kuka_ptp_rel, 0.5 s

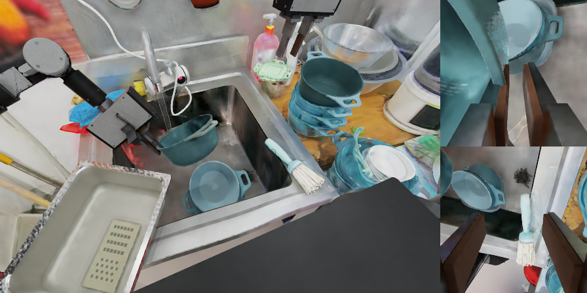R joints 41 59 -21 -80 131 92 39, 511 -349 522, -2 18 -98, 11 -98 -18, 37. L joints 3 92 -13 -67 -113 81 115, 518 2 303, -36 -48 -80, -4 86 -50, 8. Torso joints 476. Base. Head -22 53. Camera 130 -22 772, 56 -23 -79, -37 -93 1

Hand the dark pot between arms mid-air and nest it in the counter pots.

R: PTP_REL {A1 -4.66, A2 13.73, A3 2.51, A4 3.56, A5 0.41, A6 -6.29, A7 5.35}
L: PTP_REL {A1 -17.54, A2 6.32, A3 3.48, A4 -10.80, A5 11.89, A6 0.64, A7 -8.92}
L: GRIP(0.0)
SET_base({forward 0.0, left 0.0, turn_left 0.04})
SET_head({pan -0.14, tilt 0.17})
